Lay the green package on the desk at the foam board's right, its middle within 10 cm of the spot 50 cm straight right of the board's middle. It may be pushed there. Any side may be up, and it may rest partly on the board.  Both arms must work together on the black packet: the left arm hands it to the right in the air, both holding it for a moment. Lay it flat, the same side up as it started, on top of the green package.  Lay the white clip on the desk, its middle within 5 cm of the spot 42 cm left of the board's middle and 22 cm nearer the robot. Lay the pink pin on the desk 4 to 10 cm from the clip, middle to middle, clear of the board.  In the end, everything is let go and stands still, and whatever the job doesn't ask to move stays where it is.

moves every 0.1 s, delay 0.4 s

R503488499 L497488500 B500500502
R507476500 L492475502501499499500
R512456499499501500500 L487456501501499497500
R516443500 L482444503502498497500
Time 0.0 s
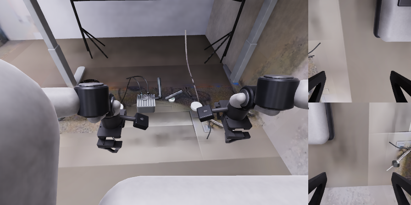C546 R561612324501600505497495600089e617525268 L469617316499600496503496400089e416527264

R518433501500502500500e493453462 L478435502502498497500e506451455
R519432498e490457460 L478433501501498497500e510455452
R522427502501502499500 L476428505503497498500
R523428503 L478429504503498497500
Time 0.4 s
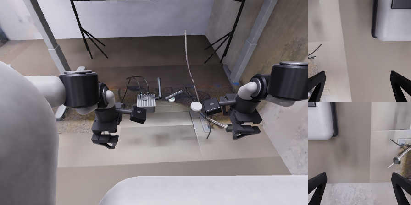C546 R563604323500600503497497600089e617520264 L469609315503600495502495400089e415521260

R520436499500503500500 L479430502503498496500
R518440498499503501500 L478432501502497496500
R514454499 L480435501502498497500
R511466500 L482439500502498497500
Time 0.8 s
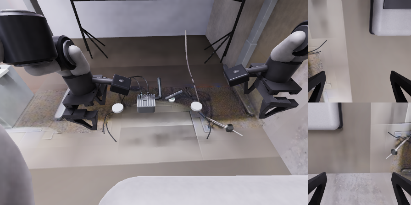C546 R570574322501600501498499600089e615504248 L462579315509599497502496400089e419504241

R504484499 L487454499501498497500
R501494500 L489465500
Re495497498 L494482499
Re495497498 L496493500
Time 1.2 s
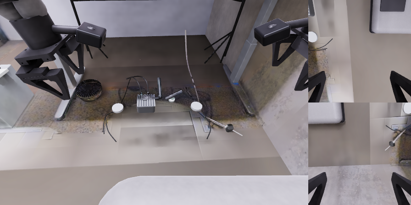C546 R577553322501600501501499600089e613499240 L456556316515599499503498400089e422499230

R498494503 L498498499
R498496503 L498498499
R499503499 L498498499
R500504499 L498498499
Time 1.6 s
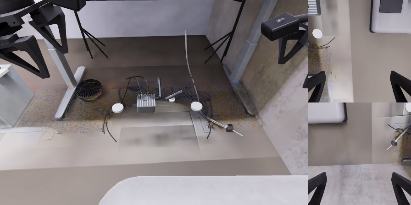C546 R579551321500600498502502600089e612498238 L452542316517599500505499400089e423497227

L499498500
R500498501
hold
hold
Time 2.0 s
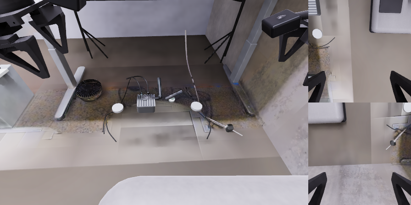C546 R578550321500600500502500600089e612498238 L452542316517599500505499400089e423497227

hold
R501493500e500493501 L500493500e500493498
R500486500e500486501 L500486500e500486499
R500480499e500480500 L499480500e500480498
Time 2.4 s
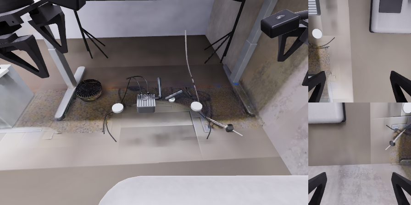C546 R578550321500600500501500600089e612497238 L452542316517599500505499400089e423497227

R500479500e500479501 L500480500e500479499
R500479500e500478501 L500480500e500479500
R500480499e500478500 L500479500e500478500
R500479499e500478500 L500479500e500478499
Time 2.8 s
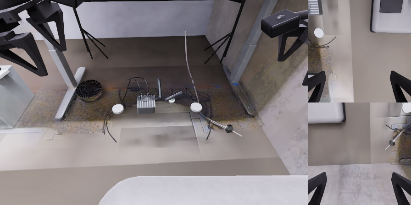C546 R578550321500600500501500600089e612498238 L451541316517599501505500400089e423497227

R500479499e500478500 L500480500e500478499
R500479499e500479500 L500480500e499479500
R500479499e500479500 L499479500e499478500
R500479499e500479500 L499480500e499478499
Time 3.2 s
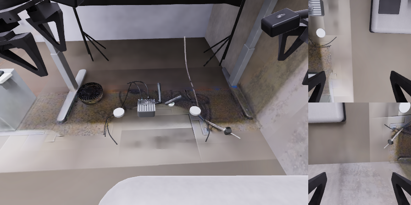C546 R578549322500600501501499600089e612498238 L451541316517598501505500400089e423497227

R501479499e500478501 L500482499e500478499
R501479499e500478500 L500481500e500479499
R501479499e500479500 L500480500e500479499
R500479499e500479500 L500479501e500478499
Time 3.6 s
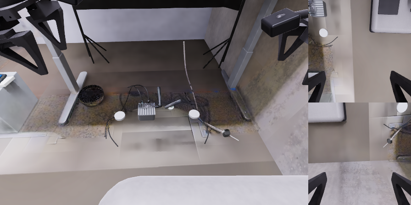C546 R578549322500600501501499600089e612498238 L452540316517598501505500400089e423497227

R500480498e500478500 L500480500e499478500
R500479498e500478500 L499480500e499478500
R500479499e500479500 L499480500e499478499
R501480499e500479500 L500481500e500479499
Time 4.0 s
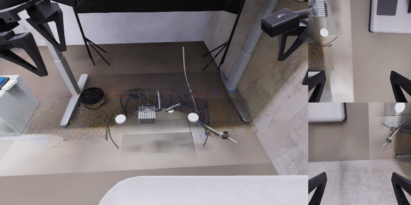C546 R578549322500600501501499600089e612498238 L451541316518598501506500400089e423497227

R501479499e500479500 L500481499e500479499
R500479499e500478500 L500480500e500478499
R500479498e500478500 L500479500e500478499
R500479499e500478500 L499480500e499478500
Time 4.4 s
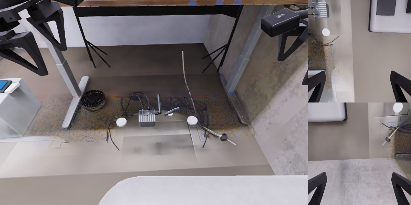C546 R578549322500600501501499600089e612498238 L452541316517598501505500400089e423497227

R501479499e500479500 L500480500e499478500
R500479499e500479500 L500480500e499478500
R500480498e500479500 L500481500e500479499
R501479498e500478500 L500481500e500479499
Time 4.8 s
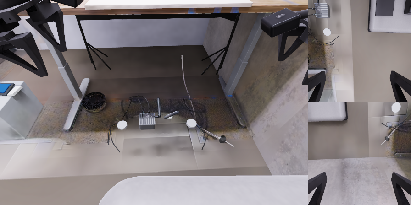C546 R578549322500600501501499600089e612498238 L452541316518598500505500400089e423497227

R501479499e500478500 L500481500e500478499
R501479499e500478500 L500479500e500478499
R500479499e500478501 L499479501e500478499
R500479499e500479500 L499480501e499479500
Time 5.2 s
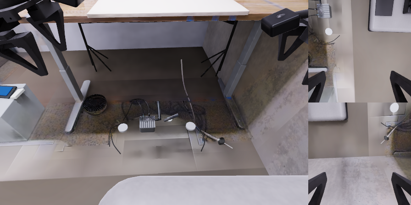C546 R578549322500600501501499600089e612498238 L451541316517598500505500400089e423497227

R500480499e500479500 L500479501e499478500
R500480498e500479500 L500480500e499478500
R500479499e500478500 L500481499e500478499
R500479499e499478500 L499481500e500479499
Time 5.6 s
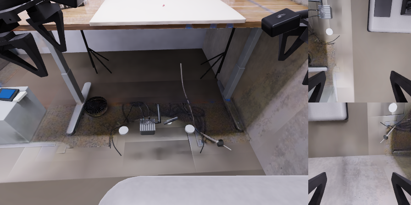C546 R578549322500600501501499600089e612498238 L452541315518598500505499400089e423497227

R500479499e499478500 L500479500e500478499
R500478500e500479500 L499480500e500478499
R500477500e500479501 L500480500e500478499
R500478500e500479500 L500480500e499478500
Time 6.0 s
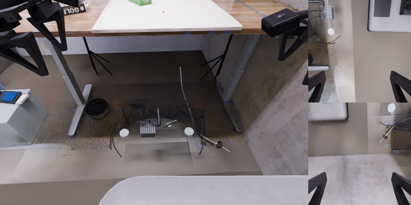C546 R578549322500600501501499600089e612498238 L452541316517598501505500400089e423497227

R501480499e500479500 L499480500e499478500
R501480499e500479500 L499480500e500478499
R500480498e500478500 L500482499e500478499
R500479498e500478500 L500480500e500478499
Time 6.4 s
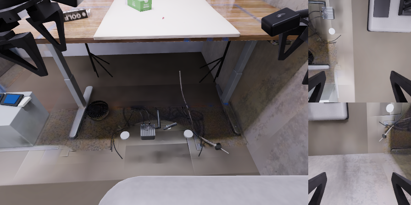C546 R578549322500600501501499600089e612497238 L452541316518598501505500400089e423497227

R501479499e500479500 L500480500e500478499
R501480499e500479500 L499479501e500479499
R500480499e500479500 L500480500e500479499
R500479499e500479500 L500480500e499478500
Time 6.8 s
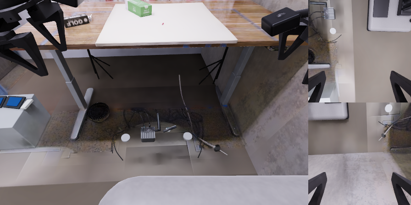C546 R578549322500600501501499600089e612498238 L452541316517598500505499400089e423497227

R500479498e500478500 L500480500e499478500
R500479498e500478500 L500480500e499478499
R501479499e500478500 L499481500e500478499
R501480499e500479500 L499480500e500478499
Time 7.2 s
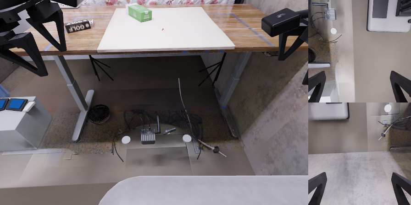C546 R578549322500600501501499600089e612498238 L452541316518598501505500400089e423497227

R501479499e500479500 L499480500e500479499
R500480499e500479500 L499480500e500479499
R500480499e500478500 L499480500e500478499
R500479499e500478500 L499480500e499478499
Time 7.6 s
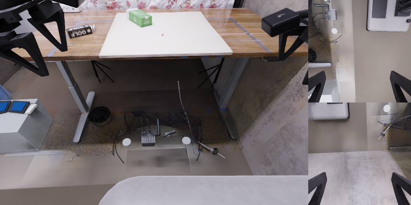C546 R578549322500600501501499600089e612498238 L452541316518598500505499400089e423497227

R500479499e500478500 L499479500e499478500
R500479499e500479500 L499480500e499478500
R500485499e500485500 L500487500e500485499
R501492499e500491500 L500495499e500492499
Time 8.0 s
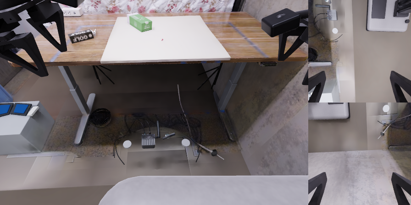C546 R578549322500600500501500600089e612498238 L452541316518598500505499400089e423497227

R500497499e500496500 Le500497499
Re500498500 Le500498499
Re500498501 Le500498500
Re500499501 Le500498499
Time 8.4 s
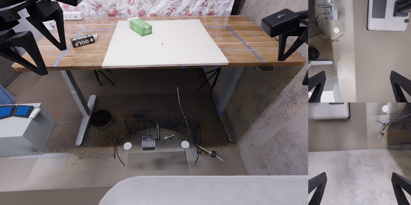C546 R578550322500600500501500600089e612498238 L451540316517599501505500400089e423497227

hold
hold
hold
hold
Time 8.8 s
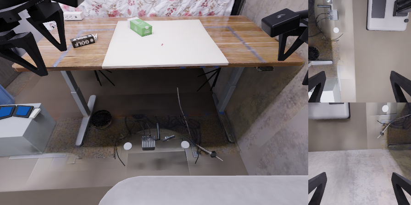C546 R578549322500600500501500600089e612497238 L452541316517599500505500400089e423497227

hold
hold
hold
B505500500
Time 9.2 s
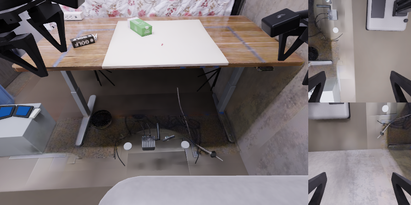C546 R578549322500600500501500600089e612497238 L452541316517599500505499400089e423497227

B510501500
B515501500
B518501500
B519502500
B519502500
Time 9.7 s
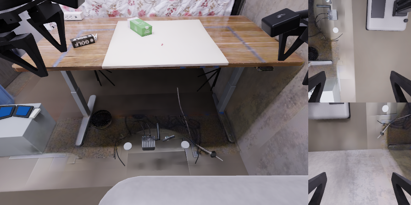C546 R578549322500600500501500600089e612497238 L452541316517599500505499400089e423497227

B519503500
B518503500
B518503500
B518503500
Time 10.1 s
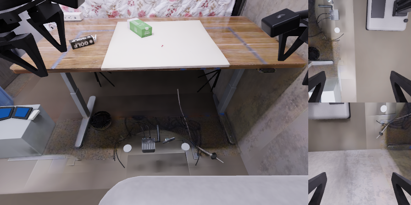C546 R578549322500600500501500600089e612498238 L452541316517599500505499400089e423497227

B519503500
B519503500
B519503500
B519503500
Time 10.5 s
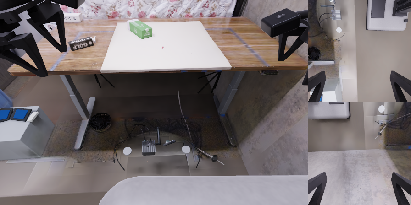C546 R578549322500600500501500600089e612498238 L452541316517599500505499400089e423497227

B519503500
B519503500
B518503500
B518503500
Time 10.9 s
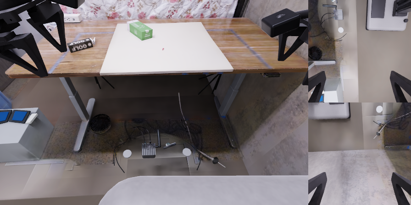C546 R578549322500600500501500600089e612498238 L452541316517599500505499400089e423497227

B518503500
B518503500
B519503500
B519503500
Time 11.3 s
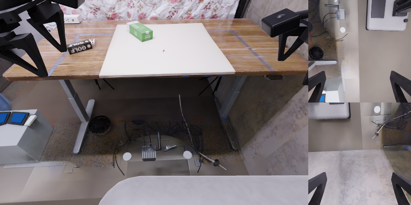C546 R578549322500600500501500600089e612498238 L452541316517599500505499400089e423497227

B519503500
B519503500
B519503500
B518503500
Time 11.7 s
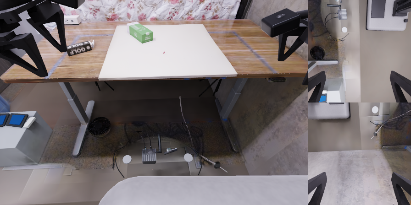C546 R578549322500600500501500600089e612498238 L452541316517599500505499400089e423497227

B518503500
B518503500
B519503500
B519503500
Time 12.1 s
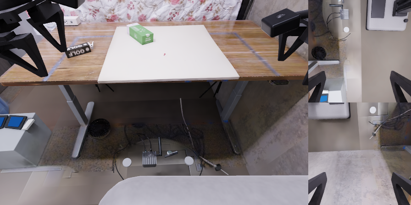C546 R578549322500600500501500600089e612498238 L452541316517599500505499400089e423497227

B519503500
B519503500
B519503500
B519503500
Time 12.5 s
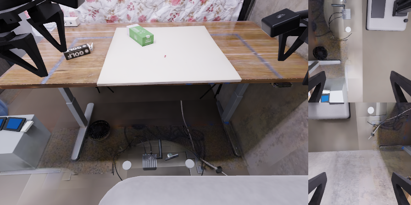C546 R578549322500600500501500600089e612498238 L452541316517599500505499400089e423497227

B518503500
B518503500
B518503500
B519503500
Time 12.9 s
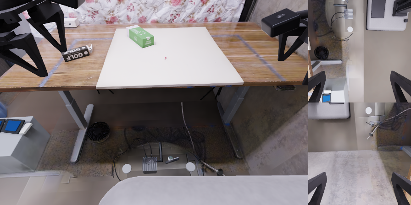C546 R578549322500600500501500600089e612498238 L452541316517599500505499400089e423497227

B519502500
B519502500
B519503500
B518503500
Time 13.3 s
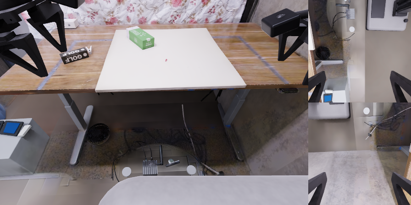C546 R578549322500600500501500600089e612498238 L452541316517599500505499400089e423497227

B518503500
B518503500
B519503500
B519503500
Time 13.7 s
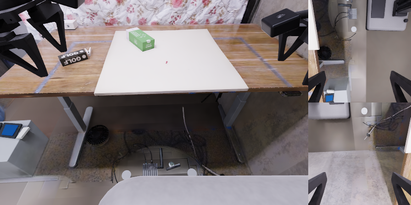C546 R578549322500600500501500600089e612498238 L452541316517599500505499400089e423497227

B519503500
B519503500
B519503500
B518503500
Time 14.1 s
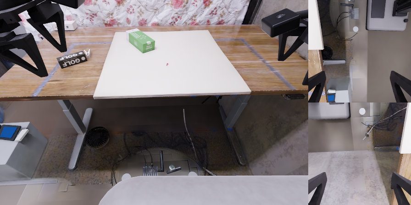C546 R578549322500600500501500600089e612498238 L452541316517599500505499400089e423497227

B518503500
B518503500
B519503500
B519503500
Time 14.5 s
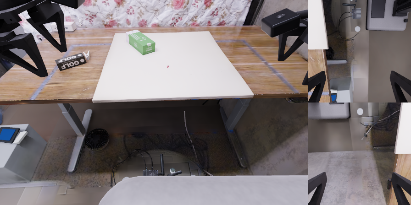C546 R578549322500600500501500600089e612498238 L452541316517599500505499400089e423497227

B519503500
B519503500
B519503500
B519503500
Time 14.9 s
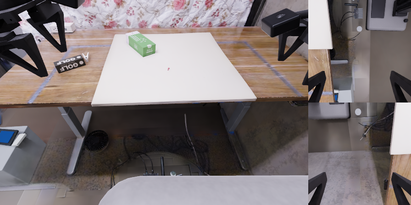C546 R578549322500600500501500600089e612498238 L452541316517599500505499400089e423497227

B519503500
B518503500
B518503500
B518503500
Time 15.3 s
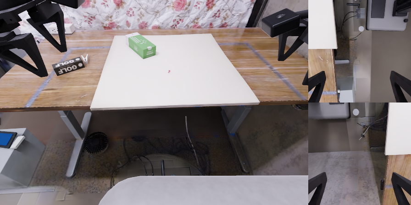C546 R578549322500600500501500600089e612498238 L452541316517599500505499400089e423497227

B519503500
B519503500
B519503500
B519503500
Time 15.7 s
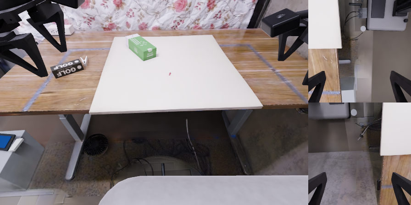C546 R578549322500600500501500600089e612498238 L452541316517599500505499400089e423497227

B518503500
B518503500
B518503500
B519503500
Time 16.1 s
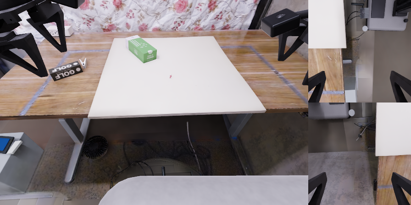C546 R578549322500600500501500600089e612498238 L452541316517599500505499400089e423497227

B519503500
B519503500
B519503500
B519503500
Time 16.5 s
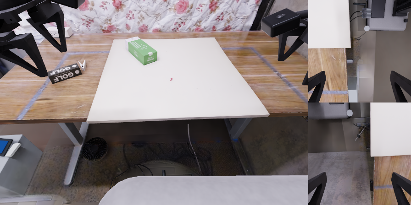C546 R578549322500600500501500600089e612498238 L452541316517599500505499400089e423497227

B519503500
B518503500
B518503500
B518503500
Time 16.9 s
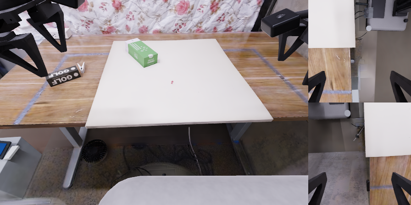C546 R578549322500600500501500600089e612498238 L452541316517599500505499400089e423497227

B519503500
B519503500
B519503500
B519503500
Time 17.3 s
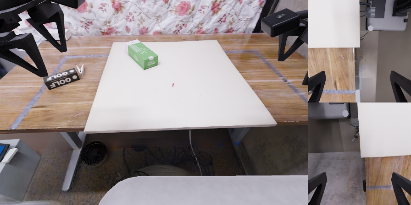C546 R578549322500600500501500600089e612498238 L452541316517599500505499400089e423497227

B519503500
B519503500
B518503500
B518503500
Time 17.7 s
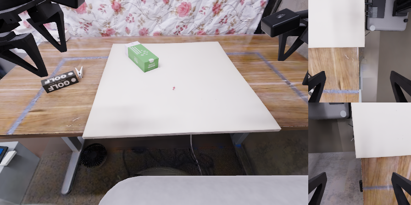C546 R578549322500600500501500600089e612498238 L452541316517599500505499400089e423497227

B518503500
B519503500
B519503500
B519503500
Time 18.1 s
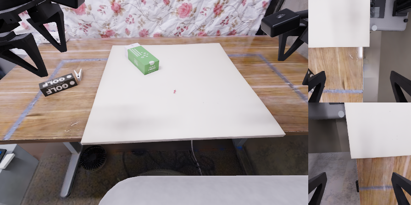C546 R578549322500600500501500600089e612498238 L452541316517599500505499400089e423497227

B519503500
B518503500
B518503500
B518503500
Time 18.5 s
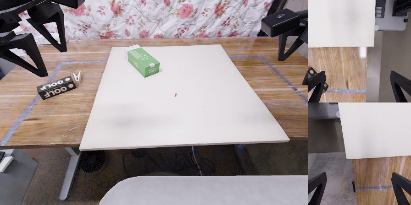C546 R578549322500600500501500600089e612498238 L452541316517599500505499400089e423497227

B519503500
B519503500
B519503500
B519503500
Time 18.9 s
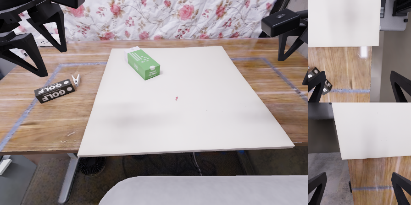C546 R578549322500600500501500600089e612498238 L452541316517599500505499400089e423497227

B519502500
B519502500
B519503500
B518503500
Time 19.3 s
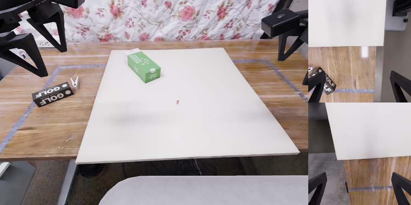C546 R578549322500600500501500600089e612498238 L452541316517599500505499400089e423497227

B518503500
B518503500
B519503500
B519503500
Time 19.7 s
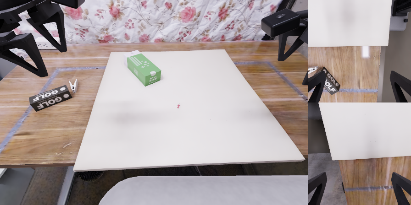C546 R578549322500600500501500600089e612498238 L452541316517599500505499400089e423497227

B519503500
B519503500
B518503500
B518503500
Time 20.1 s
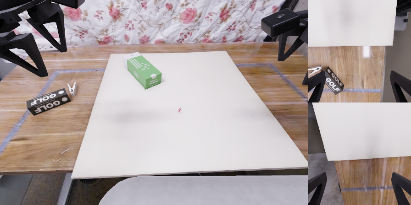C546 R578549322500600500501500600089e612498238 L452541316517599500505499400089e423497227

B518503500
B519503500
B519503500
B519503500
